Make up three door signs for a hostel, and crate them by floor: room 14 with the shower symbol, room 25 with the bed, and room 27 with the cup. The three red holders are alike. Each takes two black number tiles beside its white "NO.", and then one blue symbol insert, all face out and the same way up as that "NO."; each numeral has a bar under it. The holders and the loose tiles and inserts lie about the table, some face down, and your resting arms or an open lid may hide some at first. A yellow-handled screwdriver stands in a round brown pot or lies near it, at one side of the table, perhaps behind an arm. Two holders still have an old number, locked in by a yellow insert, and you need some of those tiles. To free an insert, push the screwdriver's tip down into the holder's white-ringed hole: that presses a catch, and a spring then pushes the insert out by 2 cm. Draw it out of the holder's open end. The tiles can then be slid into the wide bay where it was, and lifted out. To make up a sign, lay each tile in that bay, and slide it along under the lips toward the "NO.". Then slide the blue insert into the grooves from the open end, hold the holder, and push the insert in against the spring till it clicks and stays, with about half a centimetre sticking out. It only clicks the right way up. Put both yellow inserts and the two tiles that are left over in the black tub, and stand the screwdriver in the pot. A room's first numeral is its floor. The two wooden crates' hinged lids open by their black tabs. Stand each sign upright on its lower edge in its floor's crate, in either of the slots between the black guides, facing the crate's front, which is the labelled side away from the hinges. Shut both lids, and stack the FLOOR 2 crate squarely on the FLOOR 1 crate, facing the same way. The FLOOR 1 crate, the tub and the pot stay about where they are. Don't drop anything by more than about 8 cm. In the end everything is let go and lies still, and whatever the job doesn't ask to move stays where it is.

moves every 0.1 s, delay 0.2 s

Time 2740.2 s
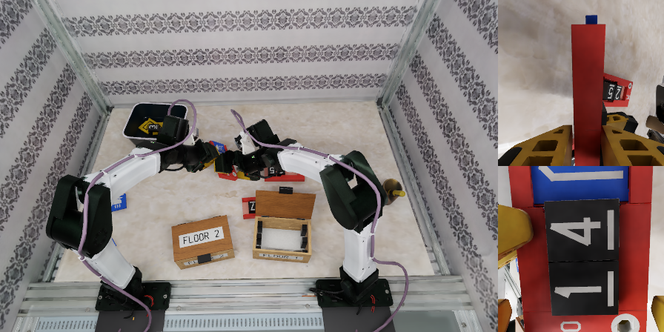C556 R477696371422562506562575524091 L470690382560570539569430520016

L500502498
R500501500500500500469 L500502499
R500501500500500500469
R500501500500500500483
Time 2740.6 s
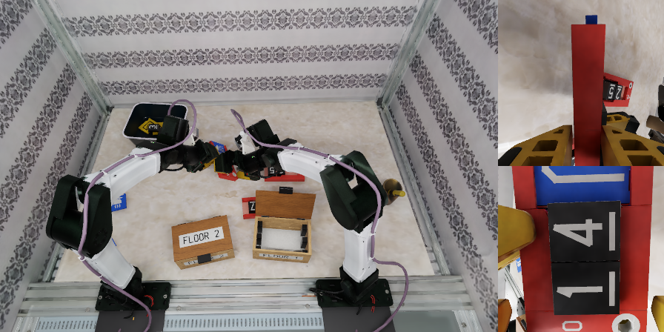C556 R477696371422562506562575524076 L470691382560570539569430520016

R499500499500499501490 L501502499
R499500499500499501490 L501502499
R499499499500499501490 L501502499
L501502499
hold
L500502499500500501522
L500502499500500501522
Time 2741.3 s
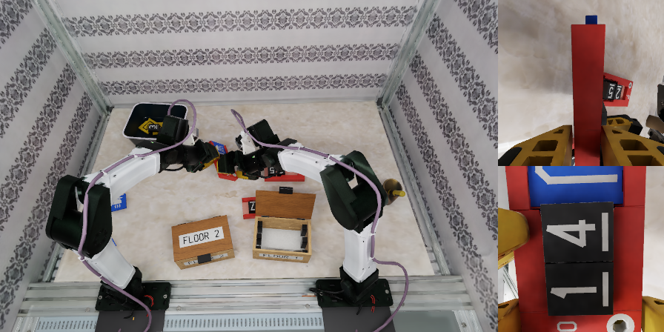C556 R477696371423563507563574524070 L470690382560570539569430520016

L499502500500500501517
L499502500
hold
R500501502
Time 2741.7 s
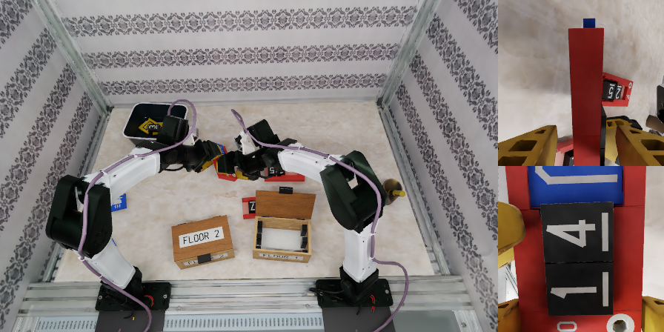C556 R477696371422562506561575524070 L470690382560570539569430520037

R506497502 L492499493498500501500
R512494503 L484497486495500502500
R510494503502501500490 L477487479494500503500
R505495501 L473478477495500502500
R502496500503501500490 L473477477495500502500
R500501499 L481478487496500502507
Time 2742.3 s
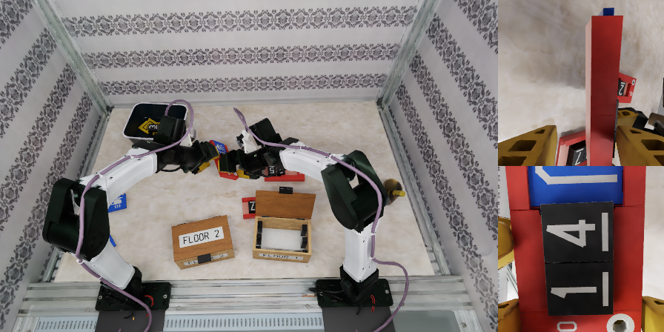C556 R478695372421561506561576524070 L465688379558572538570432522037

R498503499 L491480495497500501507
R497504499 L496478502
R497504500 L497478505500500499500
R497504499 L500486505
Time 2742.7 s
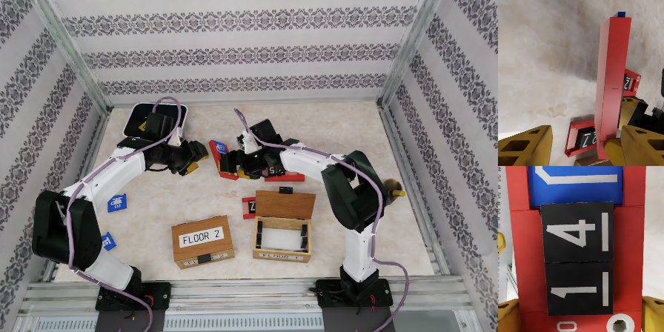C556 R478696372421561507560576525070 L460684376555575537572435525043

R498505499 L504493504
R498505498 L507498504
R499505498 L509499505500501499500
R499506497 L509501507
